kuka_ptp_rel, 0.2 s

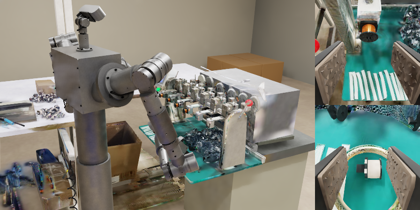R joints 113 -99 -128 -94 -16 72 60, 414 -114 44, 71 4 -71, 4 -100 -1, 39. L joints 73 108 -77 -118 6 84 -20, 513 291 255, 69 -15 -71, -21 -98 1, 46. Camera -563 -1214 843, 55 76 -34, 81 -59 0

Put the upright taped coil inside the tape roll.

R: PTP_REL {A1 -0.17, A2 0.06, A3 0.45, A4 -1.79, A5 0.31, A6 1.33, A7 -0.66}
R: GRIP(46.4)
L: GRIP(45.4)
